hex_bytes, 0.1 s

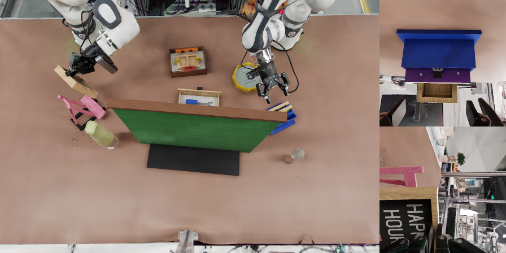R -509 796 519, -81 23 -55, -17 -97 -15, 8. L 387 923 456, 39 41 -82, 90 1 43, 85. Camera 1042, -1 94 34, 100 2 0

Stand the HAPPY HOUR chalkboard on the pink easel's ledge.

8008008007F97FA7EBFF4800800800800800800000
